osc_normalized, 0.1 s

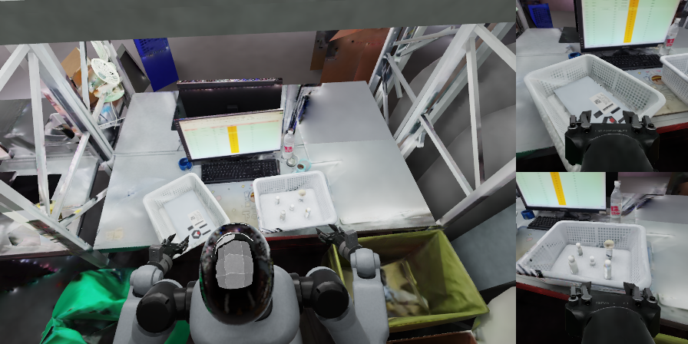R 331 -356 167, 75 22 -63, 24 -97 -4, 62. L 334 279 180, 77 -19 -60, -20 -98 4, 61. Camera -136 -29 1316, 57 -4 -82, -7 -100 0

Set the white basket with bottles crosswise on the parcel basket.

[0.044, -0.022, 0.007, 0.007, -0.001, -0.007, -0.18, 0.039, -0.073, 0.000, -0.016, 0.011, 0.017, -0.19]
